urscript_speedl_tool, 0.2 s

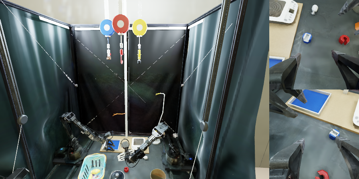R -100 883 957, -39 45 80, 90 -1 44, 60. L -195 894 1038, 85 53 3, 10 -10 -99, 60. Camera 1026, 0 28 96, 100 -1 0

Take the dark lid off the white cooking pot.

speedl(in_tool([0.023, -0.021, -0.092, 0.09, -0.23, -0.07]), a=5) # right
rq_move(44) # right
speedl(in_tool([0.000, 0.000, 0.000, 0.00, 0.00, 0.00]), a=5) # left
rq_move(0) # left
